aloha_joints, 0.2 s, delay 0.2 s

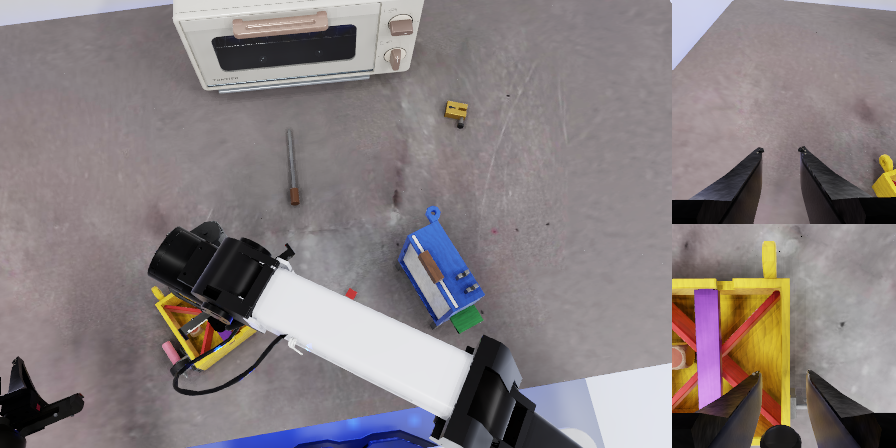R joints 55 141 134 -68 8 24, 325 124 62, 22 12 -97, 50 -86 1, 28. L joints 15 30 31 -30 1 0, 237 363 192, 85 21 -48, 24 -97 0, 23. Camera 153 10 764, 34 -4 -94, -14 -99 0
[0.267, 0.530, 0.543, -0.519, 0.021, 0.000, 0.26, 0.969, 2.466, 2.345, -1.188, 0.143, 0.417, 0.32]

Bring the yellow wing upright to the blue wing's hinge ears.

[0.267, 0.530, 0.543, -0.519, 0.021, 0.000, 0.25, 0.961, 2.465, 2.284, -1.120, 0.136, 0.409, 0.32]
